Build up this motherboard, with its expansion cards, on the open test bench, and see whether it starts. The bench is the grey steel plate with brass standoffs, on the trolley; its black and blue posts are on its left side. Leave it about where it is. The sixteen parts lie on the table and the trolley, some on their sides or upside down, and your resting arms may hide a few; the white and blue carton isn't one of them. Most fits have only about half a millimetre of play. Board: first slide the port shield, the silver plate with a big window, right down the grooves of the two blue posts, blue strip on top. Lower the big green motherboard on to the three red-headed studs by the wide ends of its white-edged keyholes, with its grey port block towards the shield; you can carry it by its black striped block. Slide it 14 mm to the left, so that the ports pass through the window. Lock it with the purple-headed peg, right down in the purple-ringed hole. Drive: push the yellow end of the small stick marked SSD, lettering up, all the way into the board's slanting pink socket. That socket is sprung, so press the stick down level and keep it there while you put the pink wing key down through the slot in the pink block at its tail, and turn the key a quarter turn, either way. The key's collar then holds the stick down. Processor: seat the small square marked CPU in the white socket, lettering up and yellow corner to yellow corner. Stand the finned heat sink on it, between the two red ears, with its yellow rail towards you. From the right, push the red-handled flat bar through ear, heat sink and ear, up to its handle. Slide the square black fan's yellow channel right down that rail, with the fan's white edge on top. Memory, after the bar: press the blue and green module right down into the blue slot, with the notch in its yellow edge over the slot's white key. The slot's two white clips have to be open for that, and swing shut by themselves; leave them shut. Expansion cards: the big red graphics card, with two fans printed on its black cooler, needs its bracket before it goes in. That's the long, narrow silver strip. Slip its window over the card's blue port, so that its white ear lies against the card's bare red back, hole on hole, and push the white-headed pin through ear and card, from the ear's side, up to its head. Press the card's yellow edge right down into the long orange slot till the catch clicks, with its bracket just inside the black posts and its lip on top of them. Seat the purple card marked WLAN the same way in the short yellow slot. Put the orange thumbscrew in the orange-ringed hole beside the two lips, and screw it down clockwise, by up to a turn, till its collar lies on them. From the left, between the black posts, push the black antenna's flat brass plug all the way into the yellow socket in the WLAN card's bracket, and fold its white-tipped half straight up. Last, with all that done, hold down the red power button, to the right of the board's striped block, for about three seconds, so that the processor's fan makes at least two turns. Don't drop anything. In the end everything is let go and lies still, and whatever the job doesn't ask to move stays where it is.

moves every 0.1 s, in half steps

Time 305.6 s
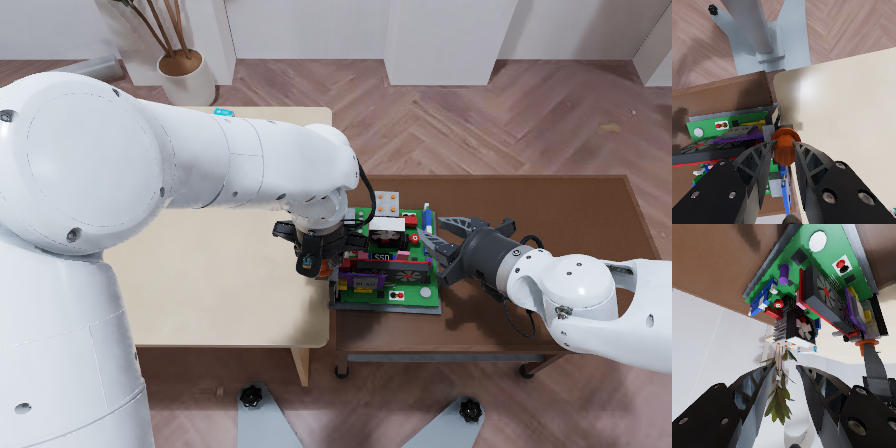C559 R540659345452552571420508440032e623578264 L494674337500600501403500526024e455555294

L500502502500552500500
L500502502500548500500
L500502502500546500500
L500502502502544500500
L502502502502542500500
